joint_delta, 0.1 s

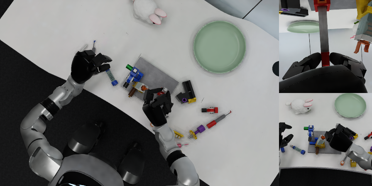R joints -58 -44 99 3 -89 48 -15, 372 -50 140, 96 -1 -29, 3 100 7, 15, tips -9 63 132, -10 87 130, -47 33 64. L joints -11 42 -24 10 27 -8 49, 359 165 149, 72 -55 -41, 48 -3 88, 29, tips 6 62 125, 8 99 131, 44 39 55. Camera 242 -26 1392, 6 4 -100, 50 -87 0

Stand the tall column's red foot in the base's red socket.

R499502503502503493503485t500501500i500500500m500500500 L500500500500500500500505t500500500i500500500
